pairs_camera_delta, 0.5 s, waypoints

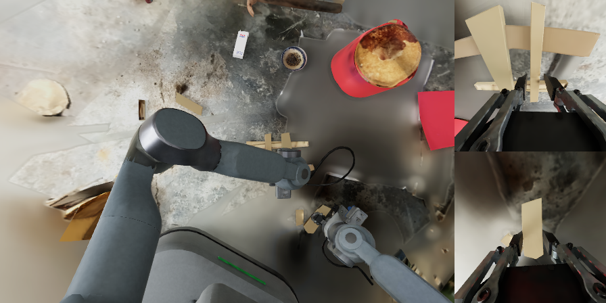R 336 254 978, 0 5 100, 77 64 -3, 39. L 157 25 975, -2 -10 99, -100 3 -1, 33. Camera 1011, 0 -5 -100

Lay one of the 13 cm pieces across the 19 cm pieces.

R: position x=-6 y=-14 z=-47 rotation rx=+0.5 ry=-0.1 rz=+0.0 grip=-39 | L: position x=-16 y=-15 z=-43 rotation rx=-0.2 ry=+0.4 rz=+0.1 grip=+19
